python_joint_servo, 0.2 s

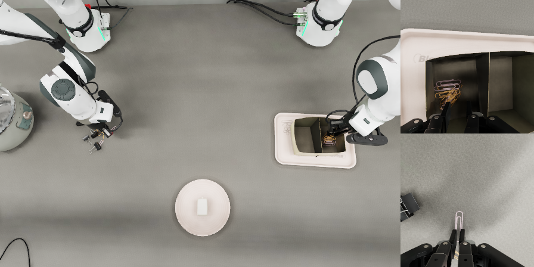R joints -28 28 37 -139 -43 156 -85, 456 -391 13, 1 0 -100, 74 67 1, 8. L joints -9 14 8 -137 -28 148 25, 495 497 76, 1 -21 -98, -2 -98 21, 26. Camera 835 42 1035, -34 -4 -94, -1 100 -4
right.servo_j([-0.490, 0.483, 0.641, -2.421, -0.745, 2.715, -1.488])
right.gripper.move(0.008)
left.servo_j([-0.148, 0.248, 0.145, -2.396, -0.490, 2.588, 0.442])
left.gripper.move(0.026)

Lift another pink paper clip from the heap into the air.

right.servo_j([-0.563, 0.426, 0.729, -2.446, -0.667, 2.675, -1.547])
right.gripper.move(0.000)
left.servo_j([-0.159, 0.154, 0.170, -2.405, -0.412, 2.508, 0.374])
